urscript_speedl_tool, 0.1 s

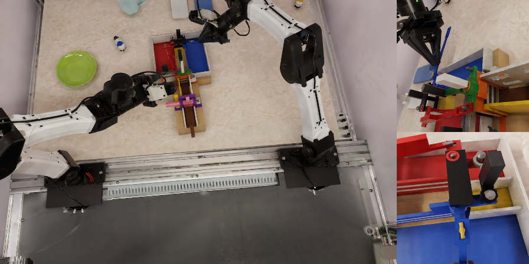R 9 818 582, -73 67 -12, -5 12 99, 7. L -111 767 395, 67 38 64, 27 67 -69, 37. Camera 912, 0 96 28, 100 0 0

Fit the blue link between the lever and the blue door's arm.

speedl(in_tool([0.000, 0.000, 0.000, -0.11, -0.02, 0.09]), a=5) # right
rq_move(255) # right
speedl(in_tool([0.000, 0.000, 0.000, 0.00, 0.00, 0.00]), a=5) # left
rq_move(154) # left
